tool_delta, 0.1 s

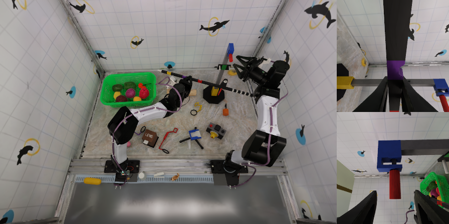R 309 545 584, -62 1 79, 0 100 -1, 45. L 95 679 604, 44 6 90, 9 -100 2, 14. Camera 945, -3 87 50, 100 4 0

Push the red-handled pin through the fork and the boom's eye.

R500500500500500500499 L506512511496513495486
